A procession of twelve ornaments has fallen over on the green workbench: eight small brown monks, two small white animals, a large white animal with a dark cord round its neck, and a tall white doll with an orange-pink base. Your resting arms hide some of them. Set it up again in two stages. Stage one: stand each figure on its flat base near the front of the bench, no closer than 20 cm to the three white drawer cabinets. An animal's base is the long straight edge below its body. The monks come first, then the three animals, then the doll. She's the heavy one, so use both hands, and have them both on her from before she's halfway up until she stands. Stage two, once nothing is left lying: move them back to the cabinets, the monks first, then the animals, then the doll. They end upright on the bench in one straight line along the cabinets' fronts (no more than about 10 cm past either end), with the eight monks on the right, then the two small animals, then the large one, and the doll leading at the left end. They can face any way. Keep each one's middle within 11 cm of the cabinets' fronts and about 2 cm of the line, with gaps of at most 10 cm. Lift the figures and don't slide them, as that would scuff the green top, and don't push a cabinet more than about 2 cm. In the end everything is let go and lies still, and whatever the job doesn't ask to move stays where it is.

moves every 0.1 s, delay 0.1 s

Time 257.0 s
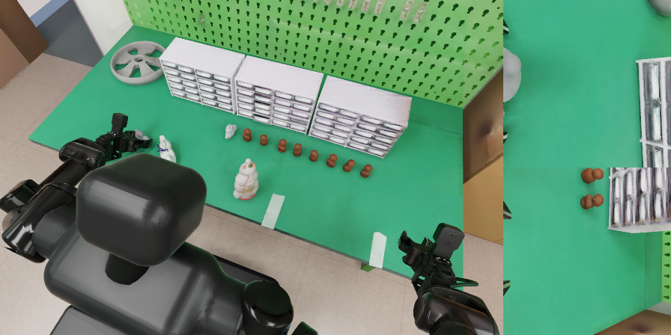C560 R619714313527565571593500464053e568625214 L382759437537562569588500453081e349686321

L500493501
L500486501
L499480501
L498481501
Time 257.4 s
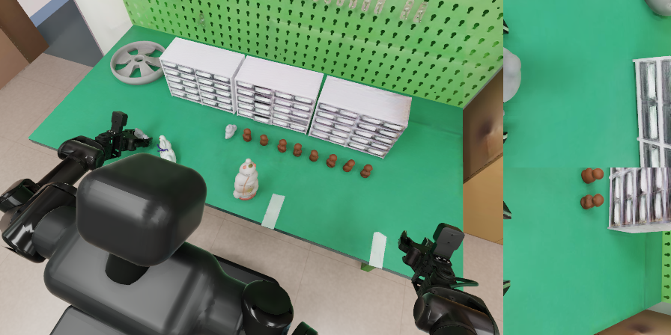C560 R619714313527565571593500464053e568625214 L382754437537562569588500453081e347685321

L499489500
L499496500
hold
hold
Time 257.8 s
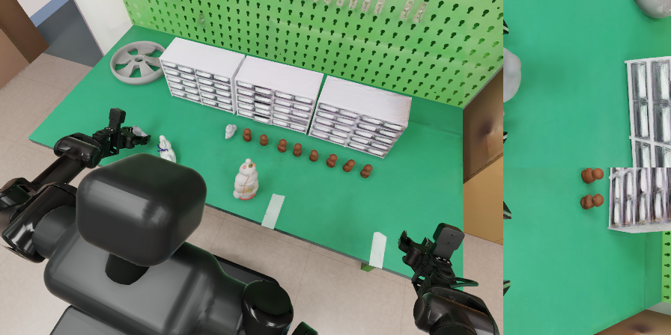C560 R619714313527565571593500464053e568625214 L382752436537562569588500453081e345683321

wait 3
L506487502
L513476504
L525458509
L534448510
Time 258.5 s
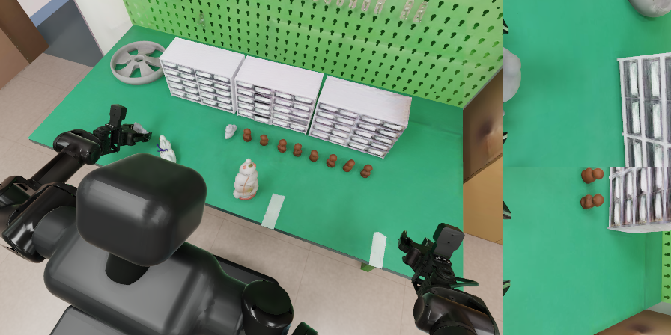C560 R619714313527565571593500464053e568625214 L387744437536563569589500454081e345681323

L544443514
L549447515502502499490
L557458516
L562466517
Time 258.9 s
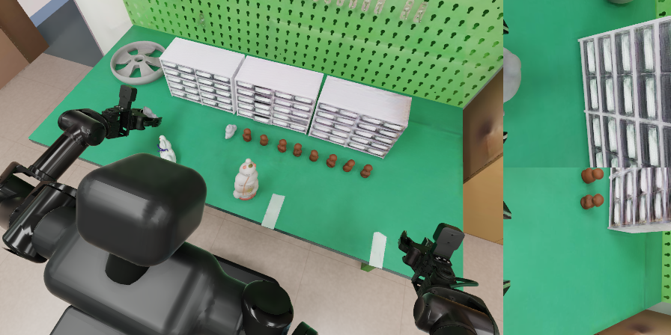C560 R619714313527565571593500464053e568625214 L404725443536563569588501453081e350681330

L568484517
L569497518
L565520515
L561531514
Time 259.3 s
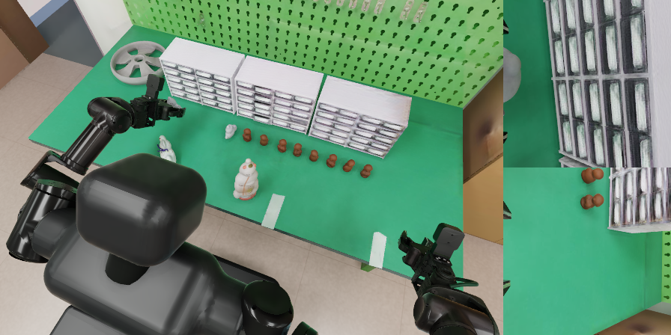C560 R619714313527565571593500464053e568625214 L430724450537561570588501453081e366686341

L554543511
L551548509
L541553507
L536555505499502499490
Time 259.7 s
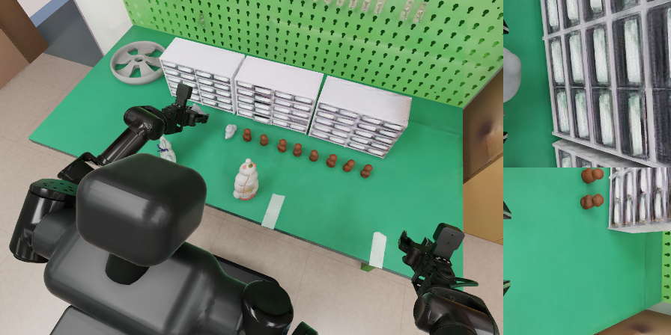C560 R619714313527565571593500464053e568625214 L449743454538561570588500452081e383690345

L521544502
L511532499
L504517501
L504509499
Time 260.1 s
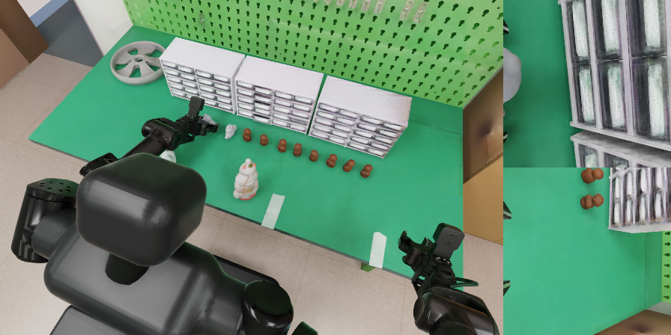C560 R619714313527565571593500464053e568625214 L453757455538562569587499452081e394691347

L503502500
L503500500
L503500500
L504500500
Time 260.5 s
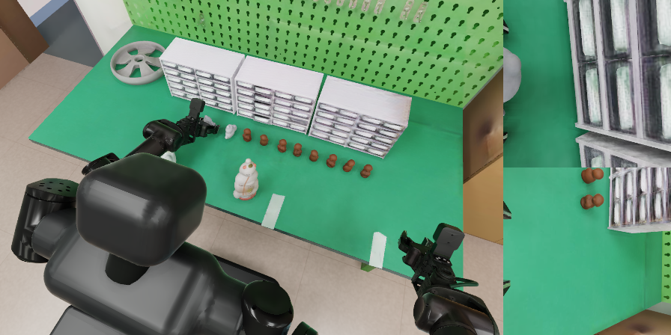C560 R619714313527565571593500464053e568625214 L453758455538562569588499452081e395691347

L504500499
L502499499
L501500500
hold
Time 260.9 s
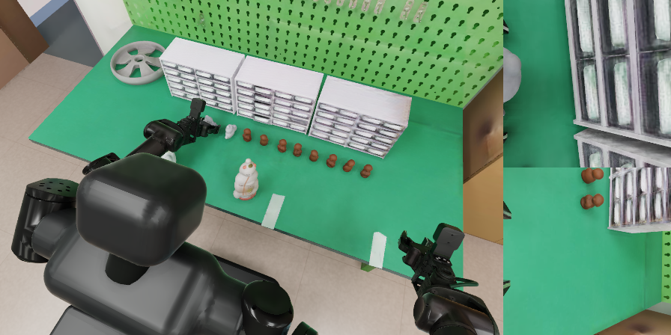C560 R619714313527565571593500464053e568625214 L454758455539561569587499451081e395691347

hold
hold
hold
L501499500500500500521
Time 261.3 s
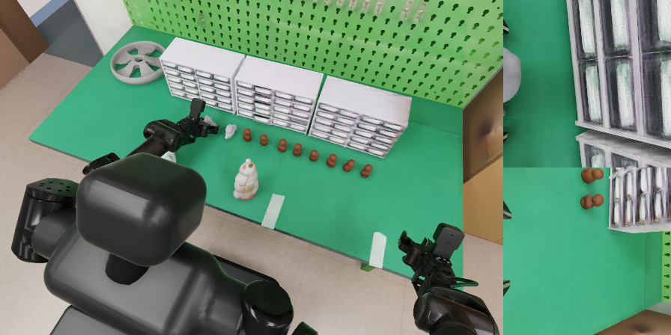C560 R619714313527565571593500464053e568625214 L454758455539561569587499451081e395691347

L500499500500500500521
L500500500500500500517
L499501500500500500506
hold
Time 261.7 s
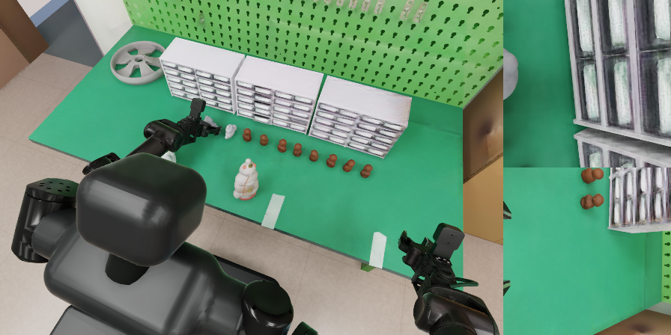C560 R619714313527565571593500464053e568625214 L454758455539561569587499451100e395691347

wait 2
L497495496
L495490492
L489479486500499500500
L486471480
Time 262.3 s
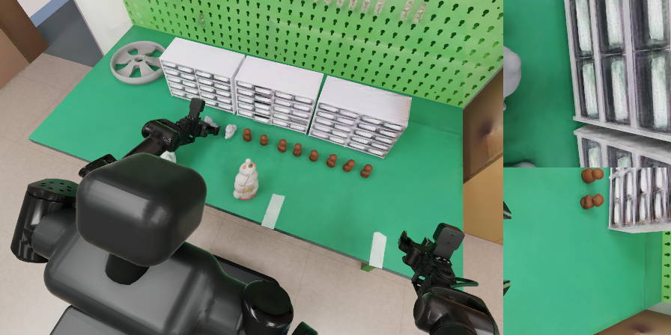C560 R619714313527565571593500464053e568625214 L453754452539562568587499452100e389693344

L481461473500493501488
L476458467498487501488
L474458459498482500491
L468461457498478501500
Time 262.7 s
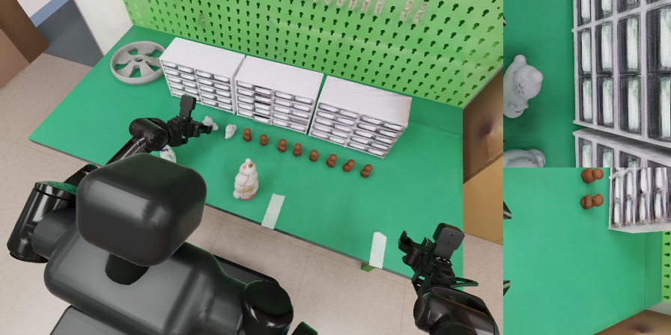C560 R619714313527565571593500464053e568625214 L443737439524564573595500469089e380698333

L469472450498476500500
L467480447499473499500
L466498443500473499500e514524438
L466509443501473499500
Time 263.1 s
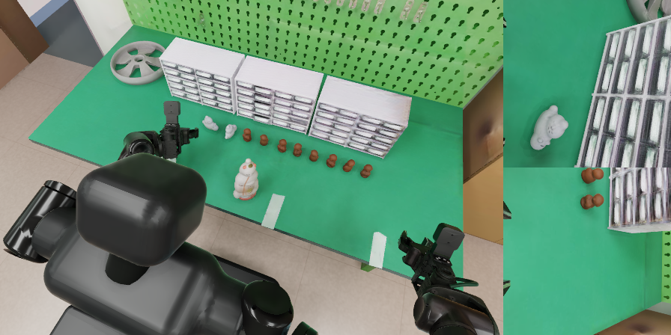C560 R619714313527565571593500464053e568625214 L429728419494564577600501507089e382706314

L468525446501474500500
L471533451502477500500
L482532468500486500500e490499469
L489525485499493500500e487497491
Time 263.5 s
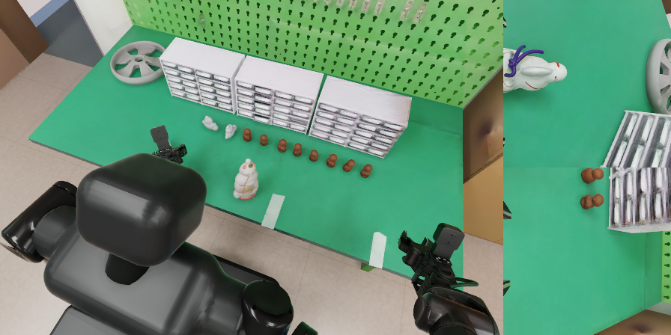C560 R619714313527565571593500464053e568625214 L417738401470562572592500539089e384710295

L493512497
L498505498
hold
hold
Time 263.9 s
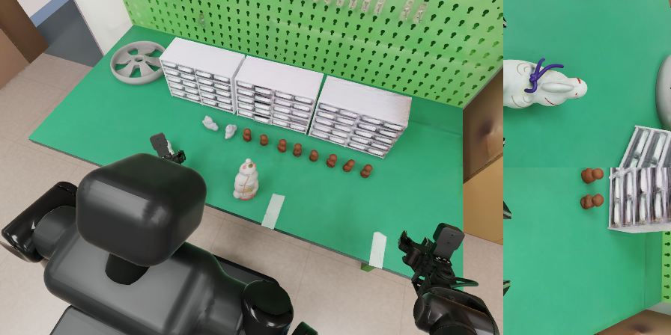C560 R619714313527565571593500464053e568625214 L416740400468562572591500541089e382710293

hold
L497505507500502500500
L494511514501503500500
L489515520
L488517523e490497520
L491512519e489496519
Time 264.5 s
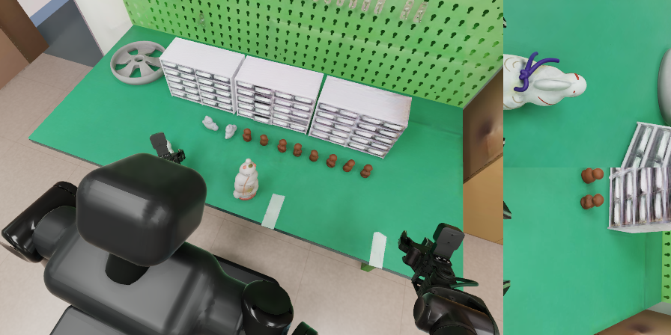C560 R619714313527565571593500464053e568625214 L413747407470562573592499539089e380709296

L495507513
L499504506
L499502503
L500500502500501500460
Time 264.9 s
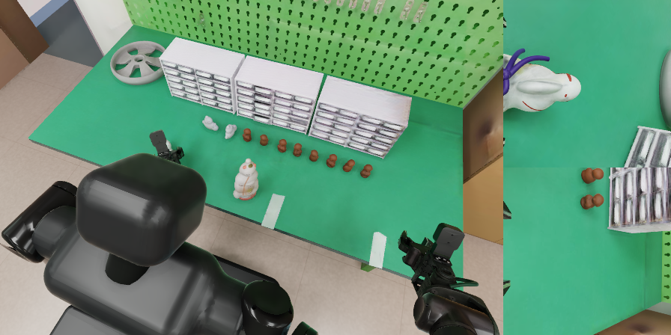C560 R619714313527565571593500464053e568625214 L411749410470561573592500538088e378708301

L500499501500501500460e494498504
L500499501500500500460e495498503
L500499501500500500460
L500499501500500500460
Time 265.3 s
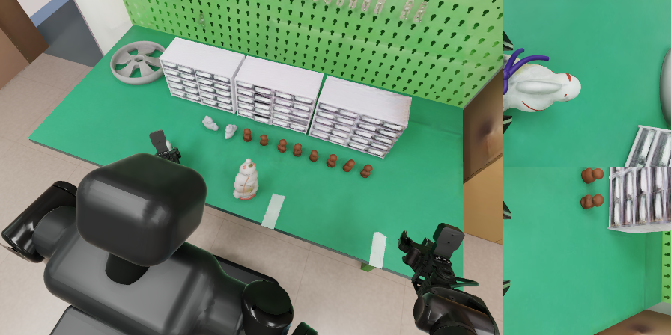C560 R619714313527565571593500464053e568625214 L411749411470561573593500538056e377708302

L500499500500500500460
L500499500500500500460
L500493500
L500486500
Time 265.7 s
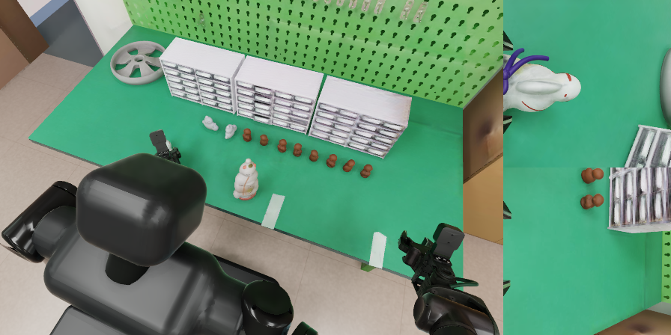C560 R619714313527565571593500464053e568625214 L412749410470562573593500538056e377708302

L499481502
L499480502
L499487502
L499495502
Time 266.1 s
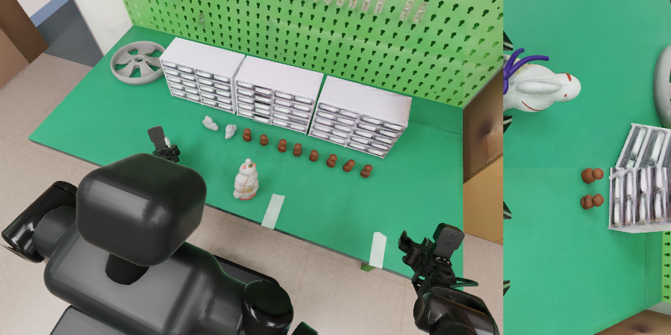C560 R619714313527565571593500464053e568625214 L412742411470562573593500538056e376708303

hold
hold
L501497509500503500490
L503495518500505500490
L505491534500509500490
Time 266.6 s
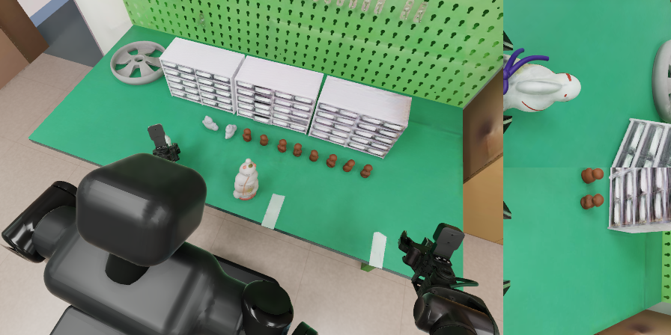C560 R619714313527565571593500464053e568625214 L413742414473562574594500534056e375707307

L509490544499512500490
L507489550500513500490
L508491551501513500490
L508495550501513501490
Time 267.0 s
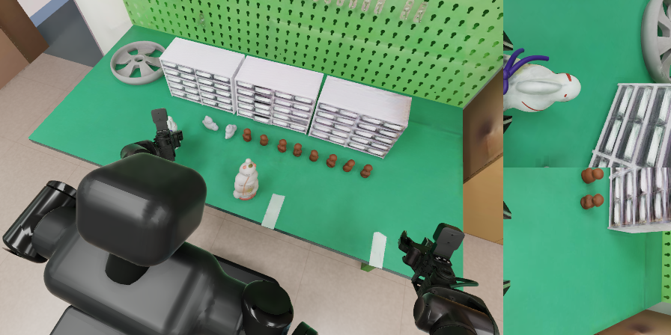C560 R619714313527565571593500464053e568625214 L417739432489563577599499515056e375702321

L510498549501514500490
L509500549501513500490
L508503549501513501490
L508508543501512501490
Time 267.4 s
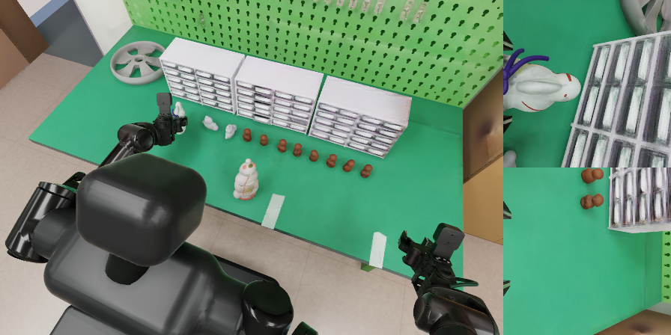C560 R619714313527565571593500464053e568625214 L422741451506563578600499493056e376695335

L505512538502509501490
L503516522501505501490
L502517508
L503513501
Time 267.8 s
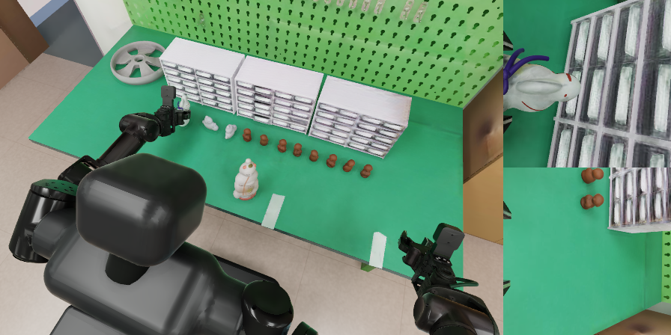C560 R619714313527565571593500464053e568625214 L423747461512561578599500485056e381691344

L502508500
L502502501
L502501500
hold
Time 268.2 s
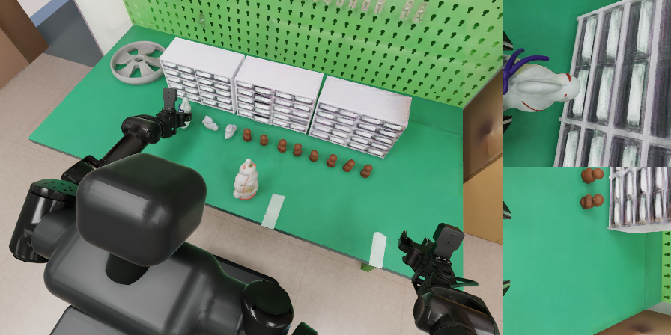C560 R619714313527565571593500464053e568625214 L423748462512562578599500485056e382691344

hold
hold
hold
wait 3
L500500500500500500528
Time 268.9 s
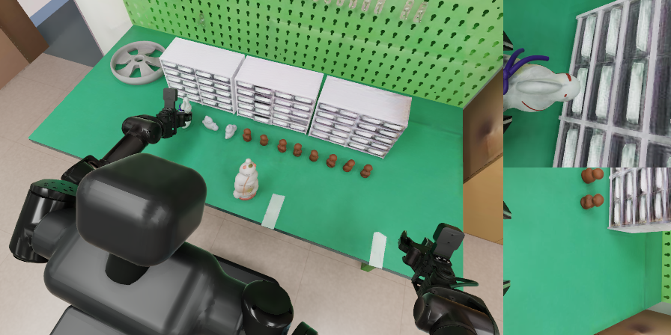C560 R619714313527565571593500464053e568625214 L424748462512562578599500485056e382691344

L500500500500500500528
L500500500500500500524
L500500500500500500508
hold
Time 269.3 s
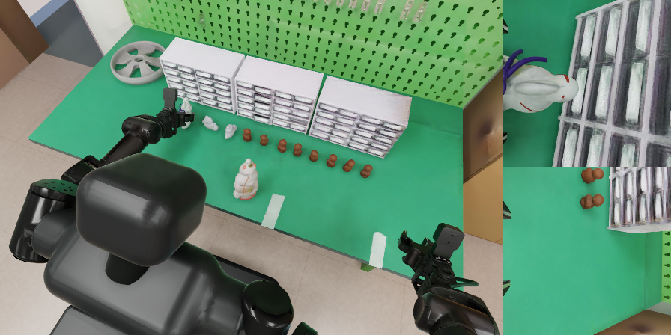C560 R619714313527565571593500464053e568625214 L424748462512561578599500485082e382691344

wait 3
L499494494
L499487489
L496477480500501500500
L497470473
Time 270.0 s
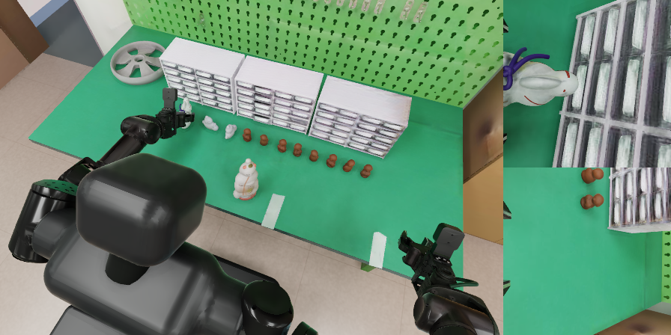C560 R619714313527565571593500464053e568625214 L424743457513562577599499484082e377692340

L508472462501507500500
L520478453501512499500
L524485447501514499500
L528486446501514499500
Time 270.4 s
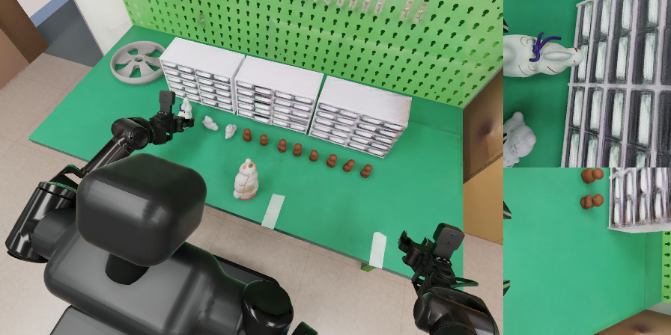C560 R619714313527565571593500464053e568625214 L432733439525560576595498470082e366693332

L529488444501515499500
L530488444502515499500
L529490444502515499500
L531491444502515498500
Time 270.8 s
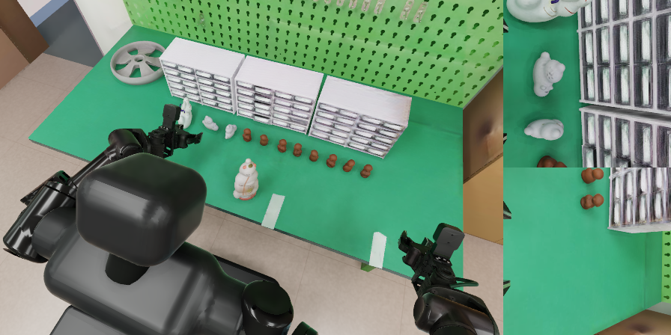C560 R619714313527565571593500464053e568625214 L445727417542557570587497451082e358693324

L531493443503515498500e488500481
L532494442503515498500e490500482
L533495441503515497500
L532495441503515497500
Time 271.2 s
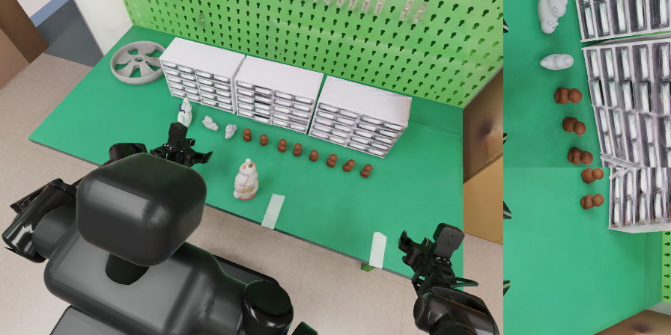C560 R619714313527565571593500464053e568625214 L458723394559551563574497433082e354692318

L532497440503515498500
L532498441504515497500
L533499443504515497500
L532502445503514497500
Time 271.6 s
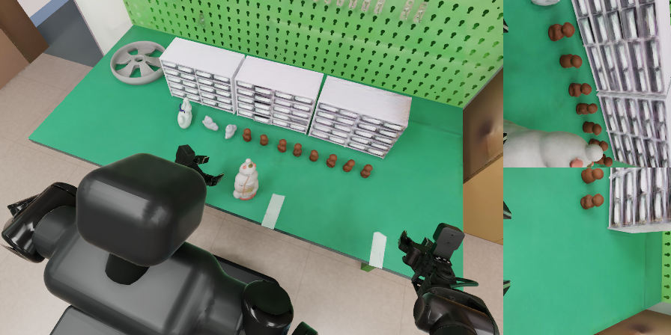C560 R619714313527565571593500464053e568625214 L472722371573545552558499419082e352692314

L526503465502509498500
L520505482500505499500
L510503495
L503502499
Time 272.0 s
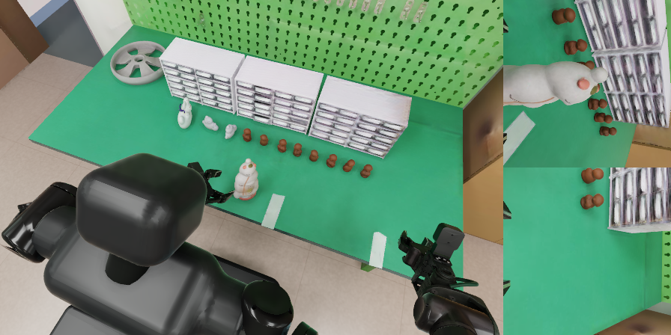C560 R619714313527565571593500464053e568625214 L480723362578542546551499414082e355695313

hold
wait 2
L508505506501501500500
L516509512
L525514517500501500500
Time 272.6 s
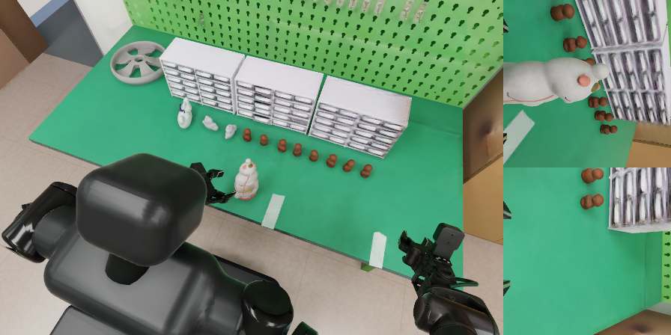C560 R619714313527565571593500464053e568625214 L483725364579542545550500413082e359697315

L532516520
L527513516
L519508511
L510504506
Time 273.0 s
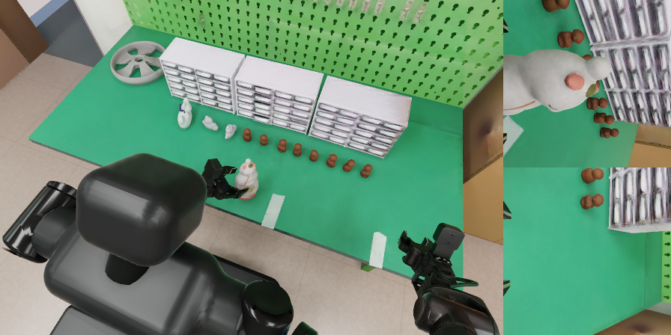C560 R619714313527565571593500464053e568625214 L493730370579542545549500413082e368701318

L505502503
L501501501500500500460
L500500500500500500460
L500499500500500500460
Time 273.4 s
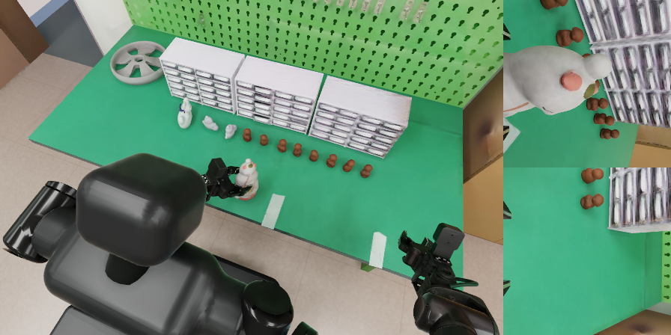C560 R619714313527565571593500464053e568625214 L494731371579542545549500413060e370702318

L500500500500500500460
L500500500500500500460
L500500500500500500460
L500493500
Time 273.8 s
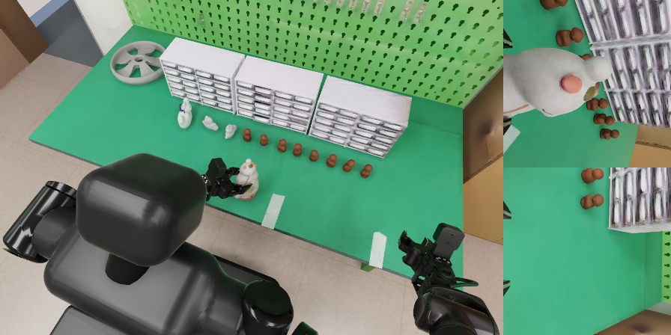C560 R619714313527565571593500464053e568625214 L494731371579542545549500413060e370702319

L500486500
L500480501
L501475504
L501482504
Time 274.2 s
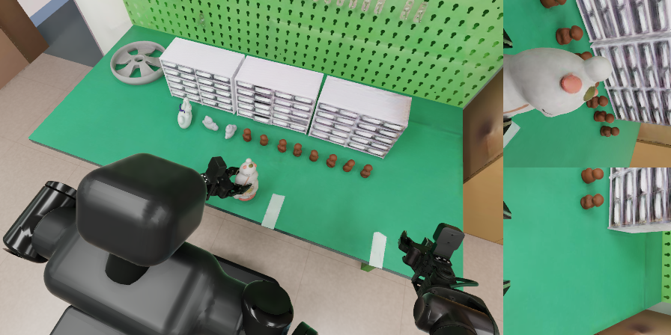C560 R619714313527565571593500464053e568625214 L494727370578544544549500413060e370702319

L501490504
L500495503
L500495503
L500495503
L500495503
L500496502
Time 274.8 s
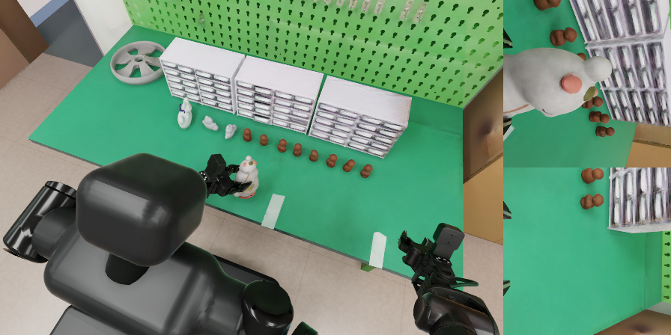C560 R619714313527565571593500464053e568625214 L494725370579543544549500413060e370701320

L500497502
L500498501
hold
hold
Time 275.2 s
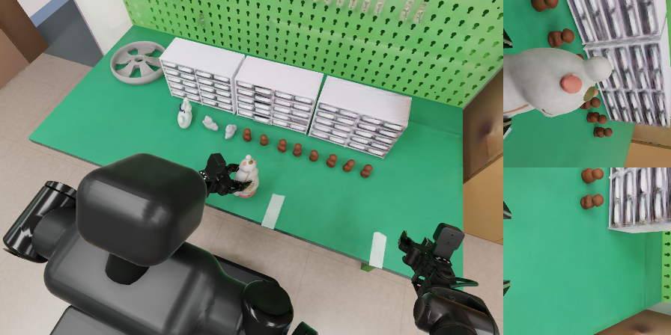C560 R619714313527565571593500464053e568625214 L494724371579543544549500413060e370701320

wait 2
L500490500
L500479500
L496466506500499499490
L492459512500497500490
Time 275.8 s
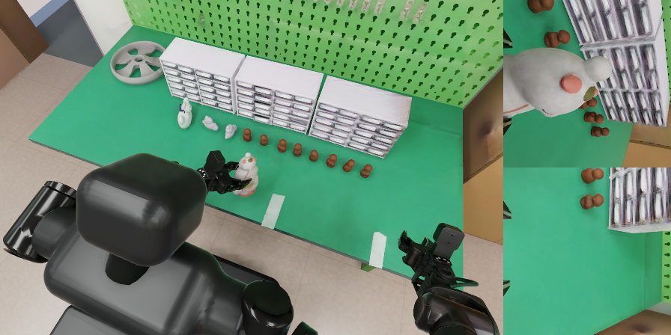C560 R619714313527565571593500464053e568625214 L493717371578543544549499413060e370701322

L481463525501494500490
L473470533500491500490
L465481539499489502490
L465483539499489501490
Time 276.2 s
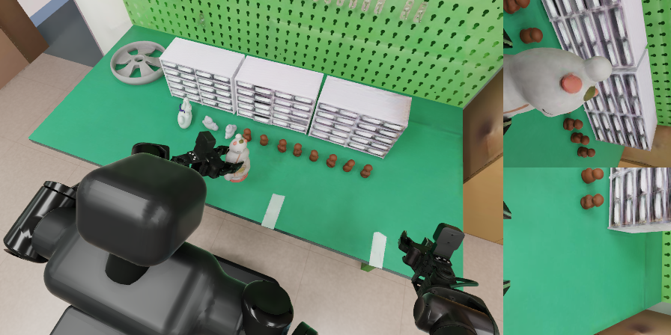C560 R619714313527565571593500464053e568625214 L483705382572545552559499419060e370699324

L464485540500489501490
L464488539500489501490
L463491540499488502490e500499502
L463492540499488501490e502499503
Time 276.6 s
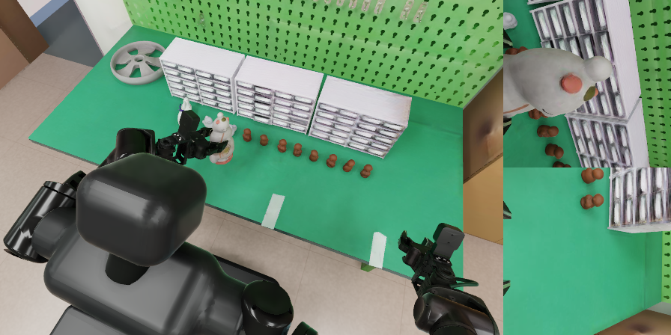C560 R619714313527565571593500464053e568625214 L469700398562547563571500430060e368698326

L464491541499488500490
L463494540499489501490
L463496540500489500490
L462498540500488500490
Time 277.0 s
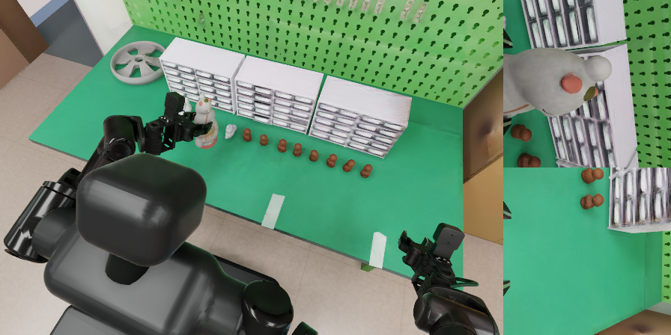C560 R619714313527565571593500464053e568625214 L454697414551546572582500442060e368697328

L462500540499488501490
L462501540499488501490
L462502540500488500490
L462504540500489500490
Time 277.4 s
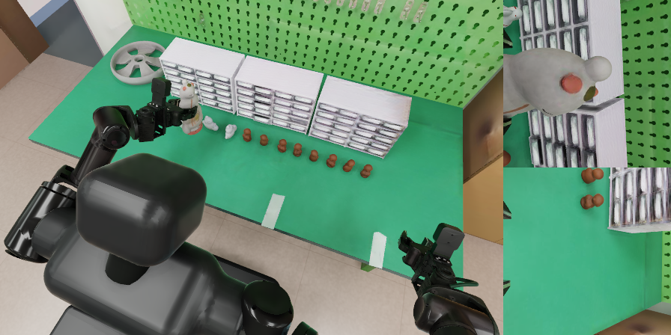C560 R619714313527565571593500464053e568625214 L439697431538547580590500457060e367695331

L463507539500489500490
L463508539501488500490
L464510538501489500490
L464512538500489500490
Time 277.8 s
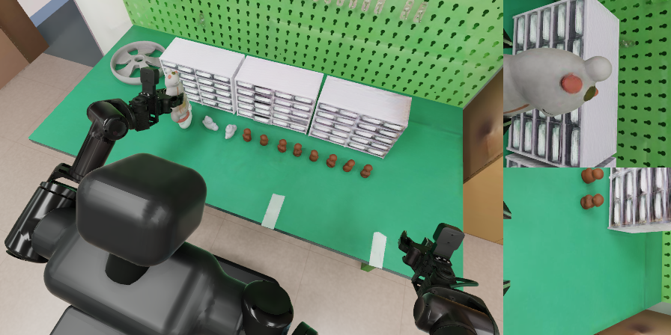C560 R619714313527565571593500464053e568625214 L424700447524545586596501472060e367693333

L464514538500489500490
L466514537501490499490
L467517536501490499490
L467520536501490500490
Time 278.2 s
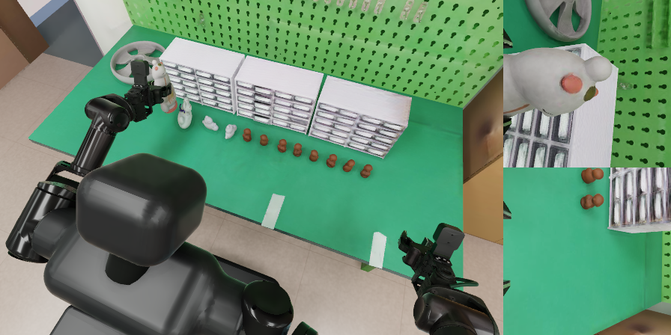C560 R619714313527565571593500464053e568625214 L408705463510543590599501488060e370691338

L473526531500491500490
L477530526500492499490
L489540514500496499490
L497548505
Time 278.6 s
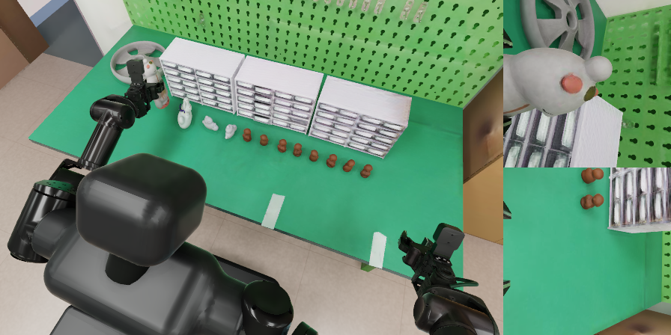C560 R619714313527565571593500464053e568625214 L398715474500541591600500500060e374691341

L502545499
L501537497
L501520499
L502513499
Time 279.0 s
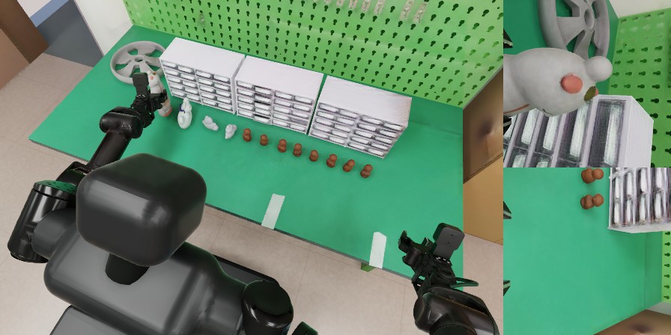C560 R619714313527565571593500464053e568625214 L398729473500542591600500499060e377692341

L502505500
L502502500
L502501499
L501501499
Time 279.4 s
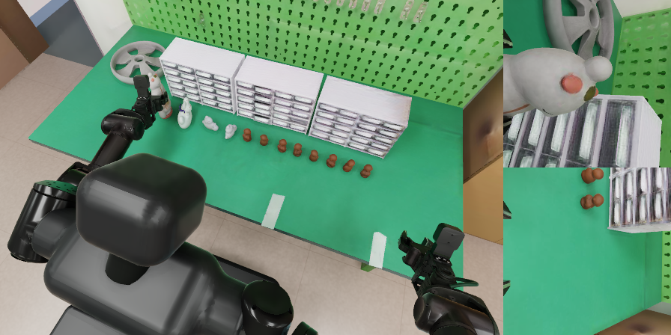C560 R619714313527565571593500464053e568625214 L398730473501542591600500499060e378692341

L501501499
L501502499
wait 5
L500500500500500500521
L500500500500500500521
L500500500500500500517
L499503499499500500505
